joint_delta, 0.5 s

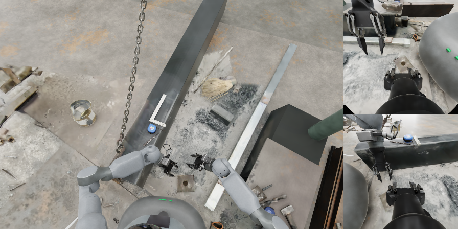R joints -27 38 -27 97 27 -34 -36, 458 -107 255, 23 56 -79, 92 -38 0, 58. L joints 17 -58 44 -82 -3 16 56, 376 -35 182, -14 -53 -84, -95 31 -4, 54. Camera 150 -38 1524, 44 7 -89, 15 -99 0

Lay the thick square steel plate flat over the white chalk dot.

R427446499525508537543499 L492456527562526460508501
